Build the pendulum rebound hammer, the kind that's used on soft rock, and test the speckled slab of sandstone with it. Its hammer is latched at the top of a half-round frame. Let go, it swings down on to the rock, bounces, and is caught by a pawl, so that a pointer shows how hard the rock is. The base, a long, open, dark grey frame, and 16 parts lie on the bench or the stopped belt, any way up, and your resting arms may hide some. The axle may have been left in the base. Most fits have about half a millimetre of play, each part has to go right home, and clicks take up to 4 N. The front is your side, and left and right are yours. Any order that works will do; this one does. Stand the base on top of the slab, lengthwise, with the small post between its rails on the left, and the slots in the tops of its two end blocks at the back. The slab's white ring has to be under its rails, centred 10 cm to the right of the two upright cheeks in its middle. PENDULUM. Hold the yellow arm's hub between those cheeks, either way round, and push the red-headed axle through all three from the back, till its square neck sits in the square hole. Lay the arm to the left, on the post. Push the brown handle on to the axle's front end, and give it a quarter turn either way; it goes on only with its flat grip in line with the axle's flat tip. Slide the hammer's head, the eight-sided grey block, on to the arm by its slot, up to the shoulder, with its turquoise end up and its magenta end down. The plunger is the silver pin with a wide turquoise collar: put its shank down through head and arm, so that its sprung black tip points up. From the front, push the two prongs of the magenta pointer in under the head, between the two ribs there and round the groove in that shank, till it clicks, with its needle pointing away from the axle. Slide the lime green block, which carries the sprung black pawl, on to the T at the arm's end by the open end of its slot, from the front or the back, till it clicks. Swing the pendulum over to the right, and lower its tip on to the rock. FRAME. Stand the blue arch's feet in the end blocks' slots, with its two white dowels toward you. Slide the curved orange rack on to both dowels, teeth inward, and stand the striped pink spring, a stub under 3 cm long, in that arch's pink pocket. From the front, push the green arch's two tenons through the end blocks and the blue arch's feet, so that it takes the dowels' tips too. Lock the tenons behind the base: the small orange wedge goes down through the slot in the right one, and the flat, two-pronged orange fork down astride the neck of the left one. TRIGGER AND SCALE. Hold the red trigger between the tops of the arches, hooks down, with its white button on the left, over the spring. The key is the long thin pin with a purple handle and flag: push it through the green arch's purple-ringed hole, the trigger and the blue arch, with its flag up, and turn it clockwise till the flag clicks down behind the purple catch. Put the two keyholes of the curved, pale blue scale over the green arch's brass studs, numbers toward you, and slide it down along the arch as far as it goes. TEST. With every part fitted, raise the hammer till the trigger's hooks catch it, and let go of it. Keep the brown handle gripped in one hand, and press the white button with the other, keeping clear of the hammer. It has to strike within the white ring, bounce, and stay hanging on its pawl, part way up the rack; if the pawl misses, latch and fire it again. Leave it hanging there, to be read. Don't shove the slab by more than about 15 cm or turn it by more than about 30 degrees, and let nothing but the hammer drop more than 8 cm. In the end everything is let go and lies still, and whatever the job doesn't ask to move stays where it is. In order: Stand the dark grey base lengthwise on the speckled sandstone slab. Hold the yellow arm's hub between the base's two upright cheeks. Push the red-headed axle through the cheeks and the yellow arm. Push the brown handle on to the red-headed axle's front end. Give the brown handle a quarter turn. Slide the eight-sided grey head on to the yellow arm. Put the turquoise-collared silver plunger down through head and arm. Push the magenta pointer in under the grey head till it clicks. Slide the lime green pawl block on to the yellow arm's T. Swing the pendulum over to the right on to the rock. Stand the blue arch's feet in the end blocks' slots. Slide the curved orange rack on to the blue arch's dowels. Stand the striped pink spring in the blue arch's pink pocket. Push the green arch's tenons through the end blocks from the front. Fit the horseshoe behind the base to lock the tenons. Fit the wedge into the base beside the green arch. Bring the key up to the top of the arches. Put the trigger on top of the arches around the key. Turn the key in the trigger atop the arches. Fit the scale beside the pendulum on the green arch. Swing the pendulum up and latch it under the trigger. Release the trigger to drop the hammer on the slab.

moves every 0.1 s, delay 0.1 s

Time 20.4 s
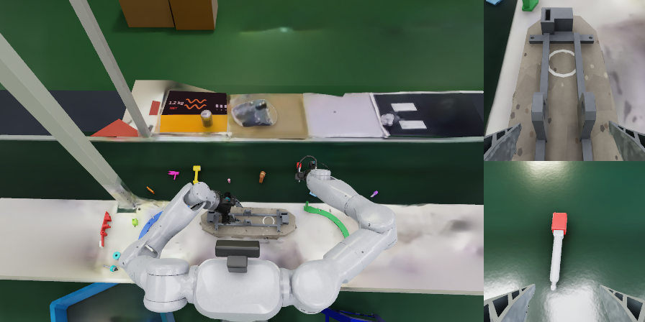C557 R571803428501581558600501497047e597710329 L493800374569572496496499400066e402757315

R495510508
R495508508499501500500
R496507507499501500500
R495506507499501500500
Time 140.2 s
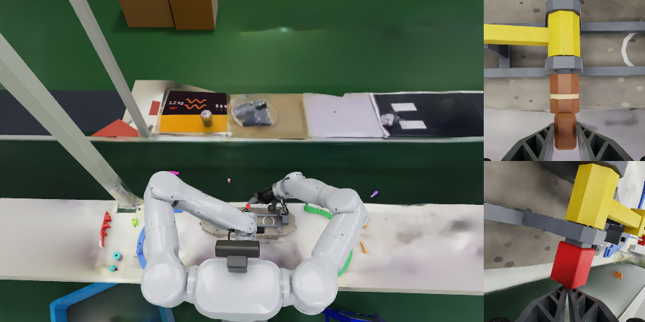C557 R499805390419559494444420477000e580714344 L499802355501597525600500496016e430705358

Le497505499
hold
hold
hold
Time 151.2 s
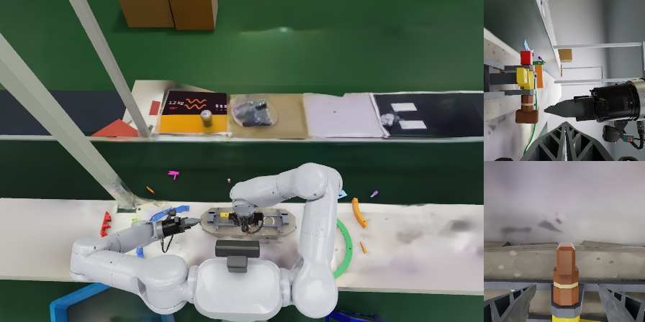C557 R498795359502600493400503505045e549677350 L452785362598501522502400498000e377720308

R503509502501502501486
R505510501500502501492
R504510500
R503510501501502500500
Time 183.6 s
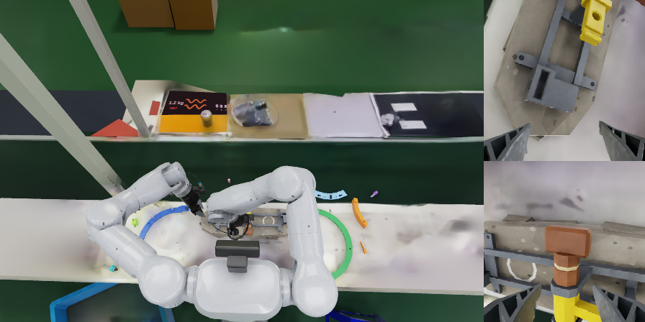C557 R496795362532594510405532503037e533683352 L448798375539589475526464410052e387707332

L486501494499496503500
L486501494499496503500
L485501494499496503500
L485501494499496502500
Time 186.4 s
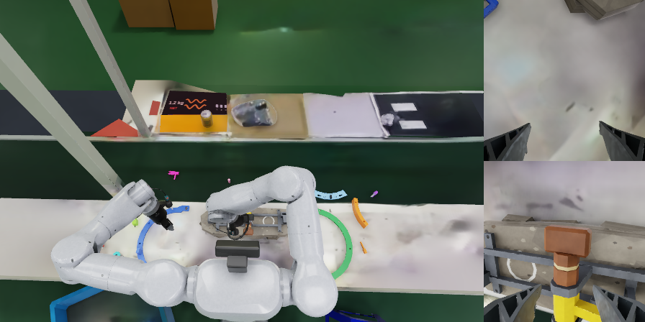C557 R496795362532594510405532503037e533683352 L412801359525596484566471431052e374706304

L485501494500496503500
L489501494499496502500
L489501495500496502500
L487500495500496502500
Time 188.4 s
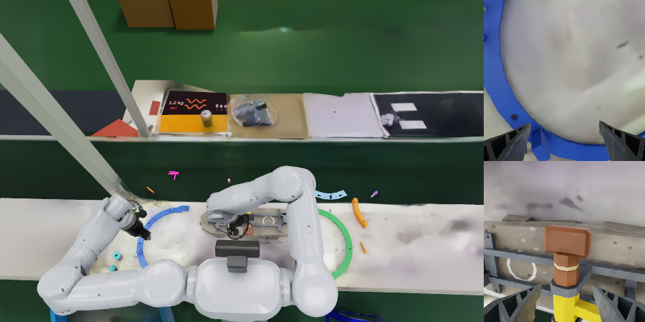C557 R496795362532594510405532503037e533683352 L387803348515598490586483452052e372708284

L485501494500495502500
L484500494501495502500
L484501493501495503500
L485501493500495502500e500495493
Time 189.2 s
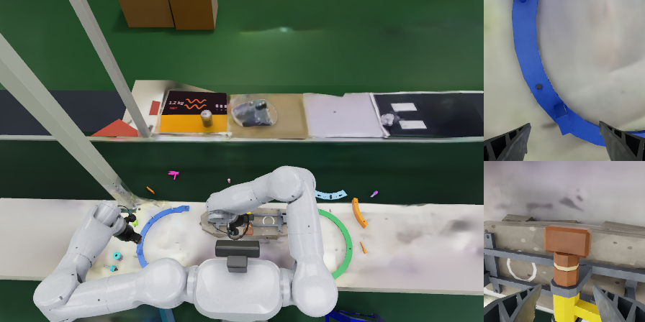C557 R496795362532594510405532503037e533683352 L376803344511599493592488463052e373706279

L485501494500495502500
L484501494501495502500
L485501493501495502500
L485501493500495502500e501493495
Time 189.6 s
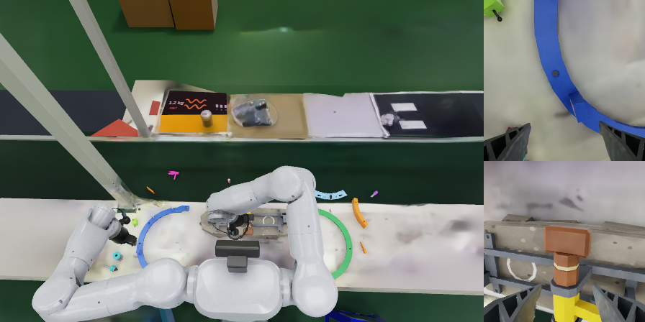C557 R496795362532594510405532503037e533683352 L371804342508600495594491468052e373706276

L485500493500495502500e500492497
L487501493500496502500
L488501493500496502500
L487501494501496502500
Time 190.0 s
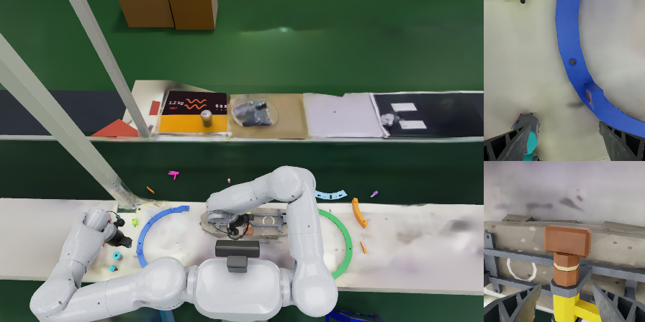C557 R496795362532594510405532503037e533683352 L366804340506600496596493474052e374705275

L486502493501495502500
L487502494500495501500
L488501495500496501500e500492501
L489501496501497501500e500491501
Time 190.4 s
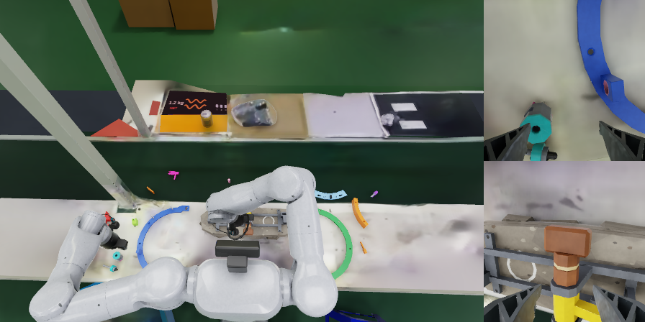C557 R496795362532594510405532503037e533683352 L361804338505600498598495480052e374704273

L489501494500497502500
L491501494500497502500
L492500495500497501500
L493501496
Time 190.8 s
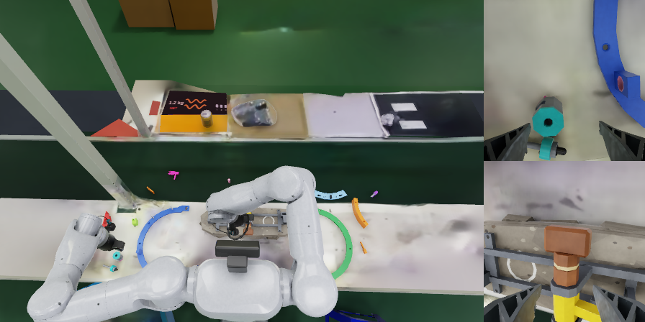C557 R496795362532594510405532503037e533683352 L358805336503600498599497483052e374702273

L494501498500498501500
L496502498
L497503498500498500500e499493504
L497504498e499492505
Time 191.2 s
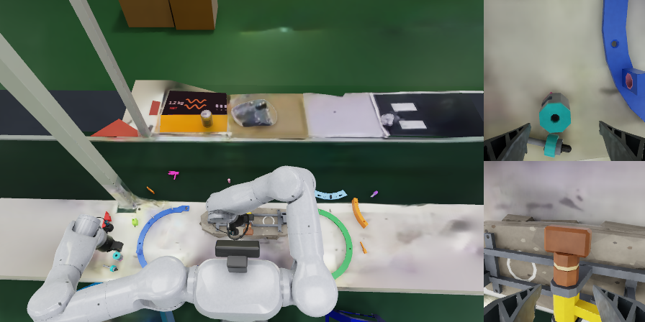C557 R496795362532594510405532503037e533683352 L357806336503600499599497486052e374702273

L495505496499499502500
L496505498
L498504498500499500500
L497504499500498500500
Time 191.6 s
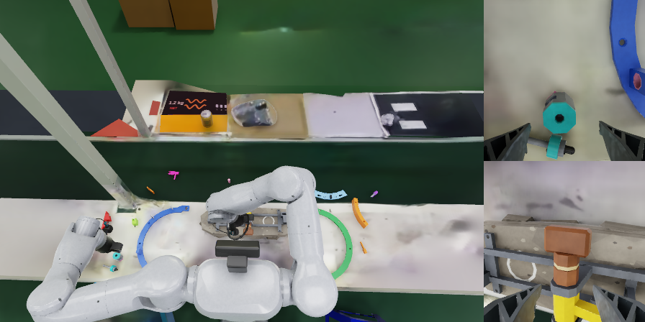C557 R496795362532594510405532503037e533683352 L355807335501600499599498487052e374701274

L497504498
L497504499500499501500
L497504499500498501500e499494505
L497504499e499494506
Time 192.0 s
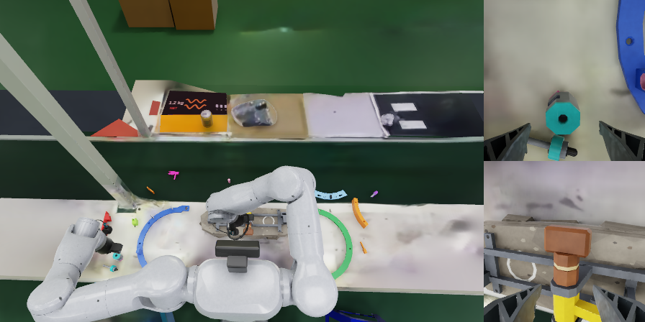C557 R496795362532594510405532503037e533683352 L354809335501600500599499490052e374701275

L497503497
L499501499
hold
hold
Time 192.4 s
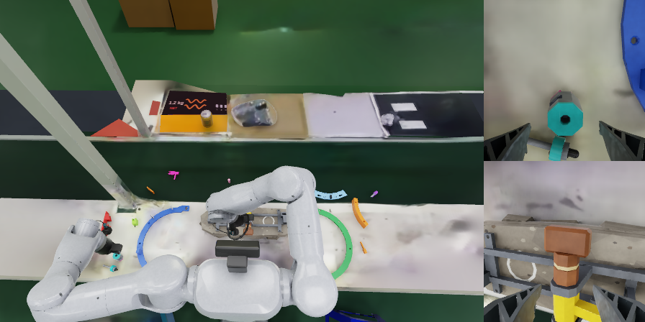C557 R496795362532594510405532503037e533683352 L354810334500600499599499490052e374700275

L500495500500496500500
L500491500500493500500
L499491500501488500500
L499492500501484500500
L500493499500482500500
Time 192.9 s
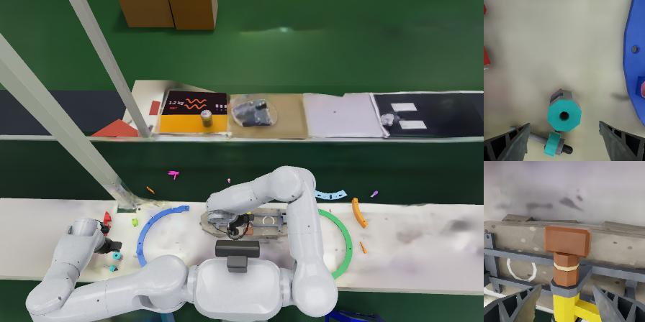C557 R496795362532594510405532503037e533683352 L354807334501600499600499507052e374699274

L500493500500482500500e501492499
L500494499500482500500e501489501
L499496496499483501500
L500498496500483501500
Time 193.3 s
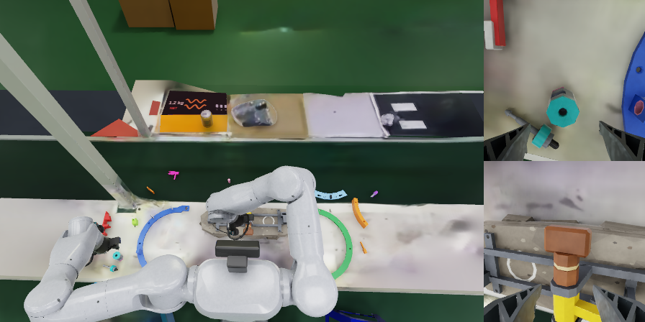C557 R496795362532594510405532503037e533683352 L354804334501600500594499533052e374698273

L500499498500483500500
L500501498500482500500e500491505
L499503500500482500500e500490508
L499506496498489500500
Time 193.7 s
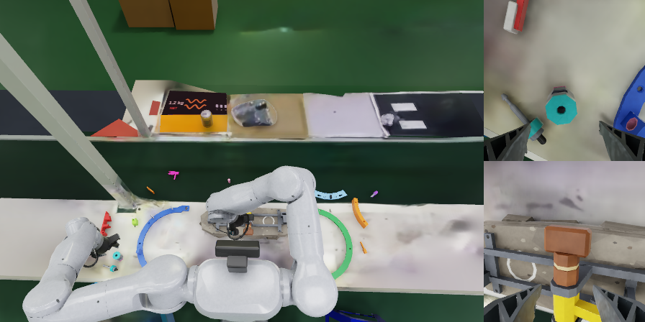C557 R496795362532594510405532503037e533683352 L355805334501600501582499557052e374696273

L498508498499495500500
L499508500500497501500
L500508499500497500500
L501505498
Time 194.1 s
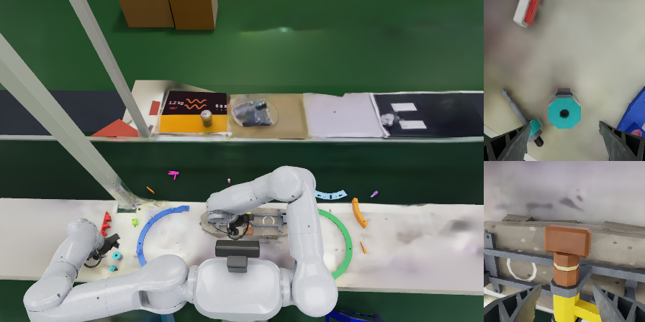C557 R496795362532594510405532503037e533683352 L354807334501600501578499562052e374696275

L500502498
hold
hold
L500507500
L500513500
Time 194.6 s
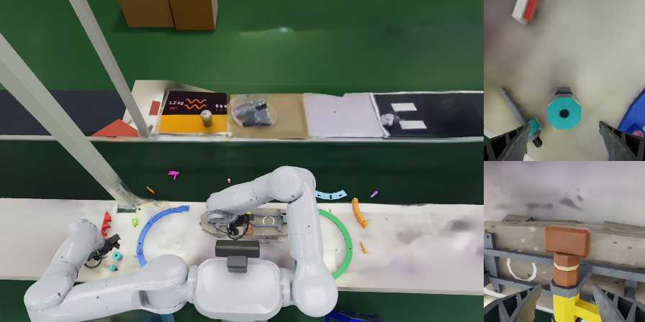C557 R496795362532594510405532503037e533683352 L354809334501600501578499563052e374696276

L500518499
L500519499
L500517498
L500510499
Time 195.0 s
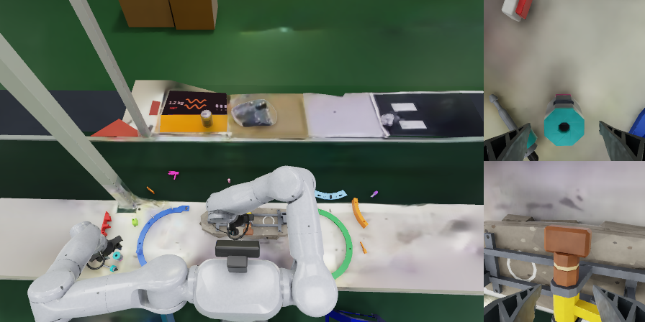C557 R496795362532594510405532503037e533683352 L354815334501600501578499562052e373698279

L500508499
L500508500
L500509499
L500508499
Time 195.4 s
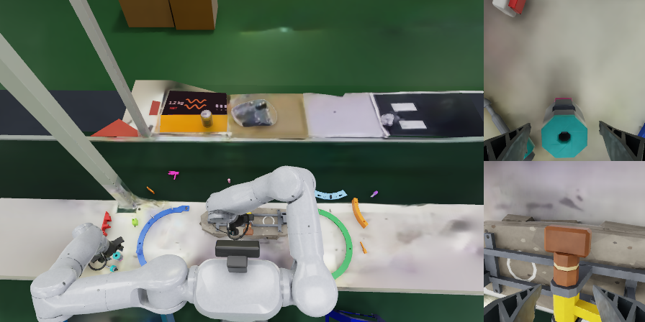C557 R496795362532594510405532503037e533683352 L354819334501600501578499562052e373700281

L500507499
L500507499
L499507500
L499504499500500501460
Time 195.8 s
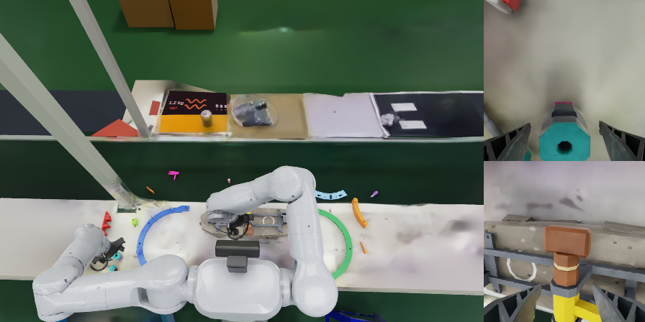C557 R496795362532594510405532503037e533683352 L354821334501600501578499562052e373701282

L500502499500500501460
L501501499500500500462
L500500499499500500469
L500500499499500500469
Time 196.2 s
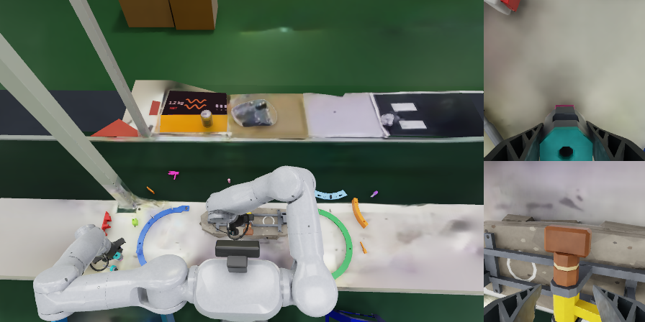C557 R496795362532594510405532503037e533683352 L354822334500600501578499563032e373701282

L500500499500500500469
hold
hold
hold
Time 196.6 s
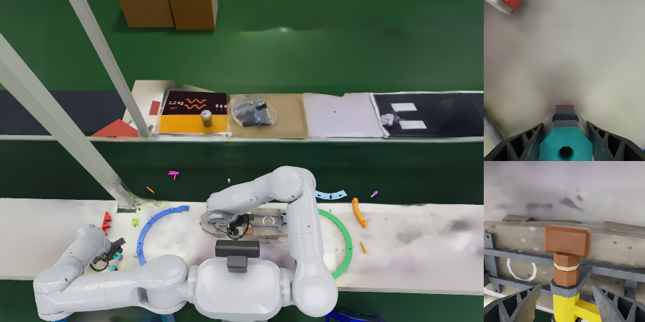C557 R496795362532594510405532503037e533682352 L354822334500600501578499563032e373701282

hold
R498497499502498502500 L500496499
R497494499504496505500 L500492500
R497494498506494506508 L502488502500502500490
R499496499507494507508 L505486506501505501490
R499497498506493507500 L506485507501506501490
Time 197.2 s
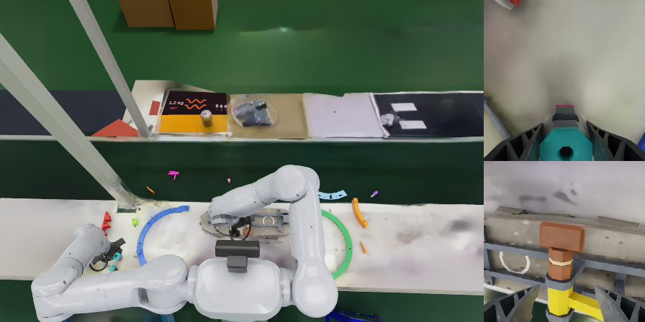C557 R494793361523595520403524498044e536679351 L355818333500600500580500560032e373699280

R501498499504496504500 L504489505501504500490
R502499499504497503500 L505491506501505500490
R501499500504496504500 L508490506501507501490
R501499499504496504500 L511488508501508501490
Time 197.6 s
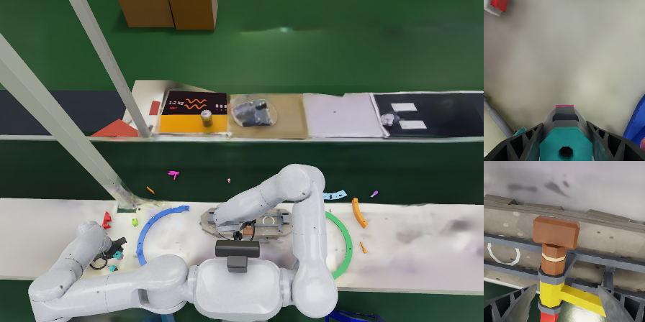C557 R494793361515595527402517492045e539677350 L358815335499600500585501553032e373698278

R501499500505496504500 L510488507501508501490
R501500499504496504500 L508489508501507501490
R502500498504496503500 L509490507501507500490e501493501
R501499499505496503500 L510490508501507500490e501492502
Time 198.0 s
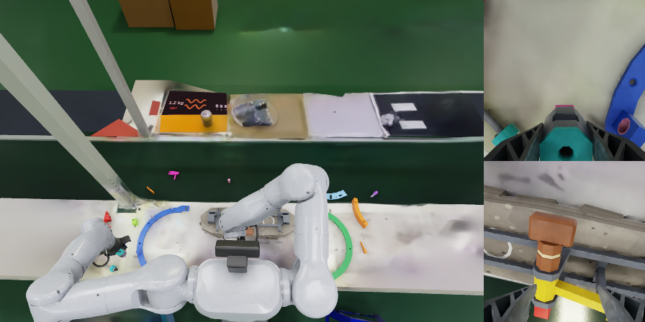C557 R494792361507594534401512488045e541675350 L362811337499600500590501543032e374697277

R501500498504496504500 L511491505500508501490
R501500498504496504500 L511491505500508501490
R502500499505496503500 L511491506500508501490
R501500499503498502500 L506494506501504501490
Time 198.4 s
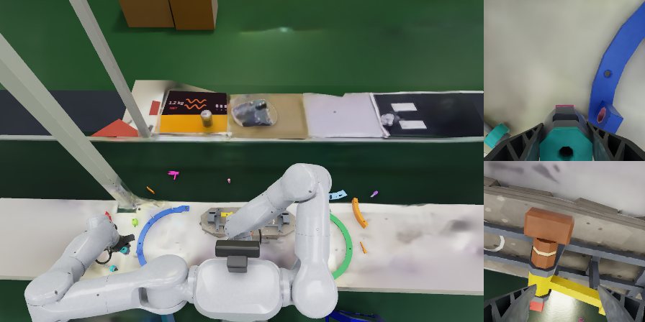C557 R493792361499591541402507482045e542674349 L367808338498600499594502533032e374695277

R501500498502498502500 L508494507501504500490
R500500499504497503500 L509493507501506501490
R501501498505496503500 L512493508501508501490e500494505
R501501497505496503500 L513493508500508501490e500493506
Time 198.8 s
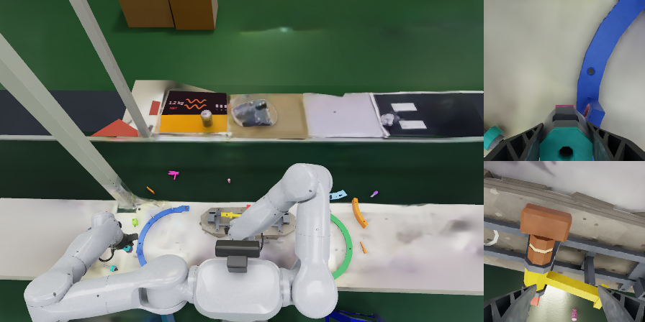C557 R493792360494589546402504479045e542674349 L371806340497600500597503525032e374694278

R501501497504495503500 L512494506500508501490
R501501497504495503500 L513495507500508501490
R501501498505496503500 L514496507500508500490
R501501497505496503500 L514496508500508500490
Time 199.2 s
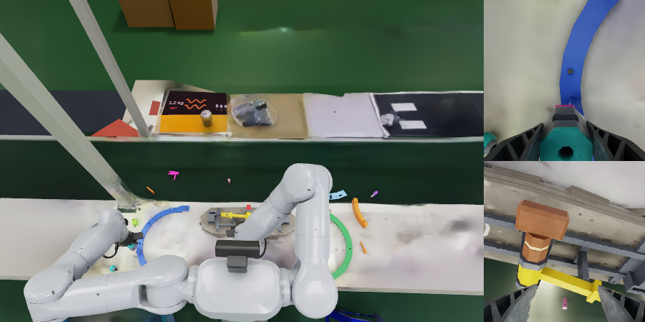C557 R492792360486585551404500473045e541674349 L376804342496600499599504514032e374693279

R501501496505496503500 L515496508501508500490
R501502496504496503500 L515496509501508501490e500497508
R501503496502497501500 L510497506500505500490e500495508
R501502497502498501500 L509498505500505500490
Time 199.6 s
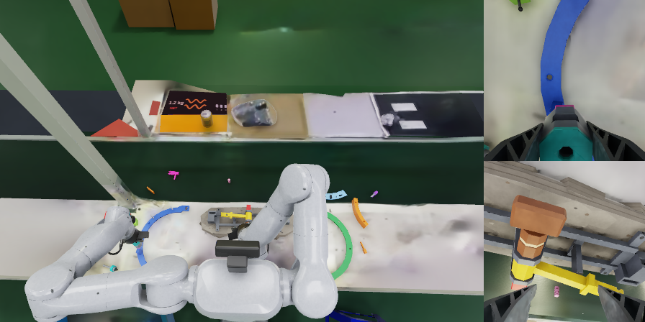C557 R492792359480581555405498468045e539675349 L381803344495600500600505505032e374694281

R500501498504497503500 L510498506500507501490
R501502496505496503500 L515497508500508501490
R501503495505495502500e497510504 L515497508500508500490
R500503495504495502500e499512505 L515497508501508500490
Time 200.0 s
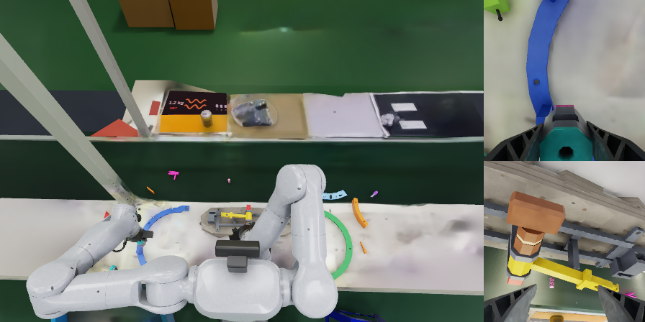C557 R491791359472575560407496462045e537676350 L386803345494600499600506494032e373694283

R503503496 L509497507501505500490
R502502498503498502500 L510497506500505500490e500498507
R500501498505497503500 L511496508500507501490e500499509
R501503495505496502500e497514505 L515497507500508501490
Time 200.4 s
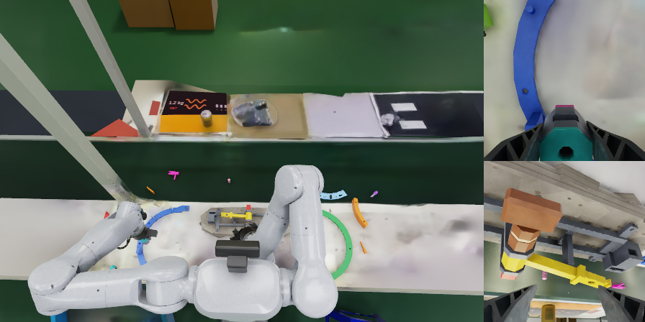C557 R491791359467570563409494459045e536680351 L390802347494600500599506486032e373695285

R501503495505496502500e508519507 L514498506500508500490
R503504496503498503500 L514497507500508500490
R503504497 L510497506501505500490
R502502498502499502500e515516505 L510497506501505500490
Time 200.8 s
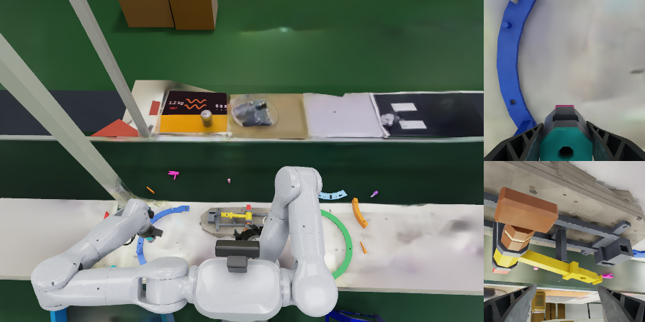C557 R491792357462565565411493454045e538686353 L395801349493600500597507476032e373696288

R500501498505497503500e518522506 L512497506500506501490
R504504497505498503500 L515498507499508501490
R503504497504498502500 L515499505499508500490
R502503497504498502500e511520503 L514499504499508500490
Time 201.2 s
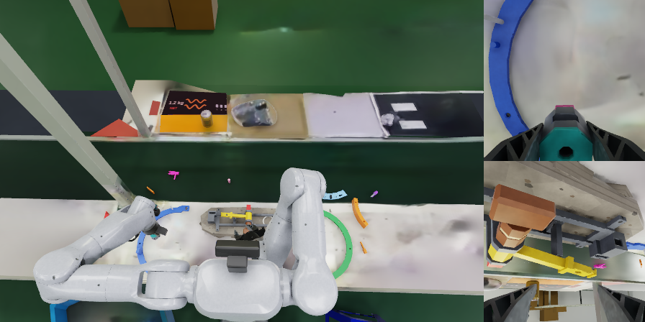C557 R490792357455558568414493449045e542693355 L400800352492600500594507467032e373695293

R501502499503499502500e518517502 L508499502499505500490
R504504499503499502500 L508498503499505501490
R502502499504498503500 L511498505500507501490e504490516
R502503498505497502500e517521500 L514497506500508501490
